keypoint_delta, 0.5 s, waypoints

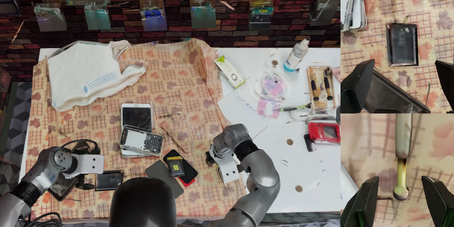R 155 1013 277, 1 100 -2, -95 0 -32, 46. L -216 926 214, 43 90 -1, -2 -1 -100, 71. Camera 1027, 0 92 40, 100 0 0

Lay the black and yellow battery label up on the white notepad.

R501496500516499506483500496 L500500500500500495500500504
